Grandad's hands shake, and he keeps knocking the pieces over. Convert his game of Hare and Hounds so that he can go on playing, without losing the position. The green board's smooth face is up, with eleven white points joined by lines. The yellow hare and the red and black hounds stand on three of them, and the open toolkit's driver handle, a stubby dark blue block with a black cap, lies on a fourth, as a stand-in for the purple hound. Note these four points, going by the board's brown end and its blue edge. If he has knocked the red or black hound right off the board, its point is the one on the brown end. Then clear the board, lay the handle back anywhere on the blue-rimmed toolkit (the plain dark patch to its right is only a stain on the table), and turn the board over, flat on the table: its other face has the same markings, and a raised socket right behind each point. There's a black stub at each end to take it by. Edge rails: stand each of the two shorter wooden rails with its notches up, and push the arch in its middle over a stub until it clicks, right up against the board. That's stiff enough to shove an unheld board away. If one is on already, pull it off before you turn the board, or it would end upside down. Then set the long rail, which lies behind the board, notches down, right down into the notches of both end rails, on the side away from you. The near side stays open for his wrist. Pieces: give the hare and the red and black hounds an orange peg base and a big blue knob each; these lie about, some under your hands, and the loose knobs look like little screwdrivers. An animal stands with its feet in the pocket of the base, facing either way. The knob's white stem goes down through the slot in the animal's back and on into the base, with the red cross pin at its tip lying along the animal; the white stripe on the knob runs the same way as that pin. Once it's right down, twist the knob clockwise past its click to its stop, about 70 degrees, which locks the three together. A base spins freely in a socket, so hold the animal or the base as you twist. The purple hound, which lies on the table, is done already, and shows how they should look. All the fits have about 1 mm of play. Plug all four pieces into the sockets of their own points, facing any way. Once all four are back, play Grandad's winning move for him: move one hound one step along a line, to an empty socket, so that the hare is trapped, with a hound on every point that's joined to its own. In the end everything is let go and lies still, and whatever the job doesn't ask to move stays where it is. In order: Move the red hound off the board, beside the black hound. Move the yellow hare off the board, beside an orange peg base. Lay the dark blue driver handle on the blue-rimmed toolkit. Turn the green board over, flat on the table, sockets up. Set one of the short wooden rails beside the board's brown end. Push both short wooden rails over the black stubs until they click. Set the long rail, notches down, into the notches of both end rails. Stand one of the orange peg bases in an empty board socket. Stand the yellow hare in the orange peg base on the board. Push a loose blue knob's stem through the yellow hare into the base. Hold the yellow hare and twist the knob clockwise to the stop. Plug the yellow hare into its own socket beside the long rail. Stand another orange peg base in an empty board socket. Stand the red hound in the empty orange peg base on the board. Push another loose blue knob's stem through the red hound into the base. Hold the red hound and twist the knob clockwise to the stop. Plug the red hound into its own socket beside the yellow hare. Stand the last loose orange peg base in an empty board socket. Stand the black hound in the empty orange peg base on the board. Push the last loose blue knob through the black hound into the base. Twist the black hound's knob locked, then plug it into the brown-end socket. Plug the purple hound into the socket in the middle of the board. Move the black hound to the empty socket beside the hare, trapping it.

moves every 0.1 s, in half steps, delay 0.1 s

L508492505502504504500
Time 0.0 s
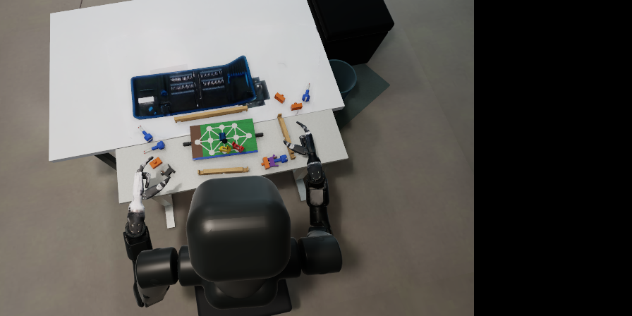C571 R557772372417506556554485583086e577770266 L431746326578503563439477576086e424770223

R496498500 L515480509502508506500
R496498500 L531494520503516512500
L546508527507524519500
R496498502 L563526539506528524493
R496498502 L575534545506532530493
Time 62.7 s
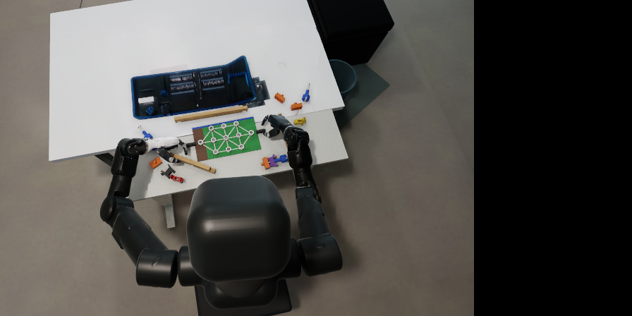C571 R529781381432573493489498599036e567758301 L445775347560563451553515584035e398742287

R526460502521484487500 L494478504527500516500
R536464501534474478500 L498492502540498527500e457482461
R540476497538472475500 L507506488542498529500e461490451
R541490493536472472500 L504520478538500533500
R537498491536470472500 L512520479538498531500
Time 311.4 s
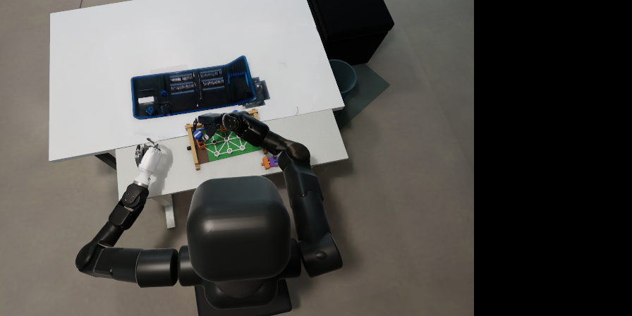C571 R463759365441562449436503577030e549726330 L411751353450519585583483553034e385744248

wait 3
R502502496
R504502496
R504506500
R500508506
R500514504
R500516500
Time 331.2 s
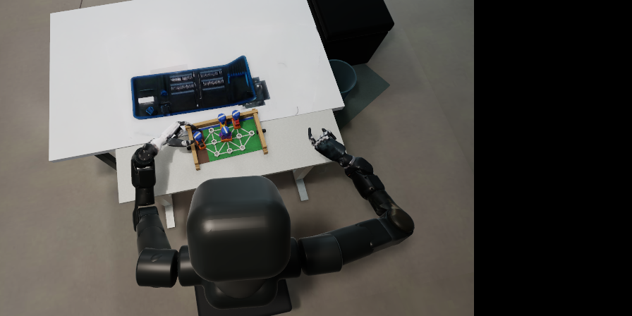C571 R579751367476540589406467489053e625729275 L457759366595531502497502600053e419762282

hold
hold
L512516499
L522532500
L522532498
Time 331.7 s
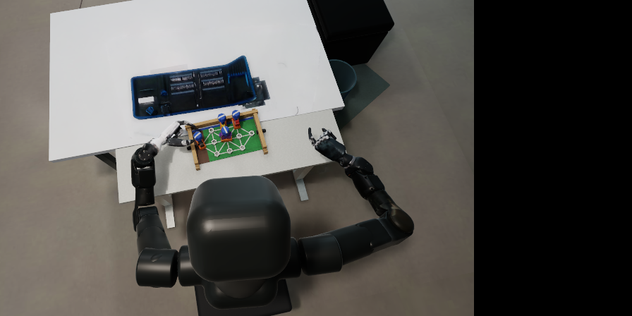C571 R579751367476540589406467489053e624729275 L457759366595532504496500600053e419762282

L520530495
L512516499500500502486
L506510500500500502486
L504506500500500502460e518504505
L504504502498500502460e520504505
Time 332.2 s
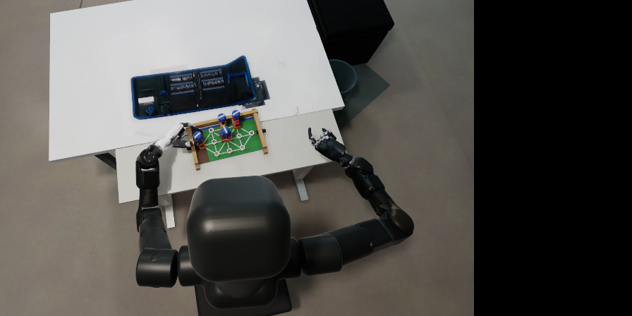C571 R579751367476540589406467489053e624729275 L460763367595532504496500600038e422763282

L506502502498502498474
L504504500498502500474
L504504498498500500474
L504504498
L504506498
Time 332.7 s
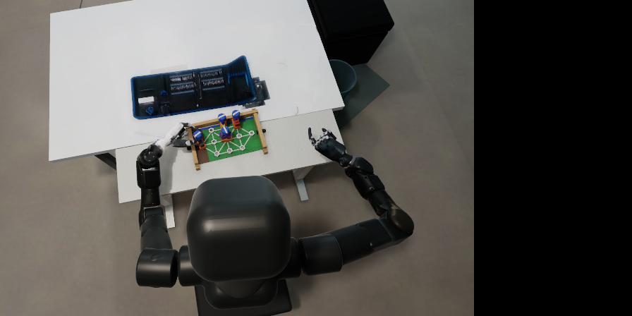C571 R579751367476540589406467489053e624729275 L460763367595532504496500600030e424764282

L502504498
hold
L502488498
L502476498
L502470498
L500468498
L500460500
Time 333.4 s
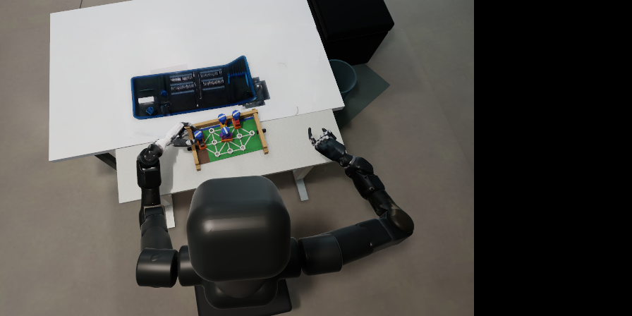C571 R579751367476540589406467489053e624729275 L461761366595532504495503600030e424763283

L500452504502504500490
L512444523504512502490
L525438542506520502490
L543458569508530503490
L554478590510538505490
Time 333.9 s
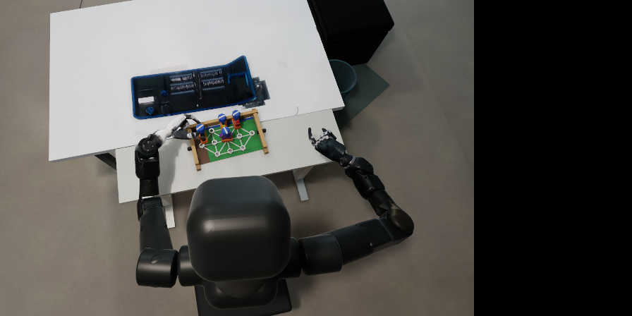C571 R579751367476540589406467489053e624729275 L466751373594533492508500600030e424756294

L539510571506526502490
L527524546504514500490
L511520519
L504508506
L498496504
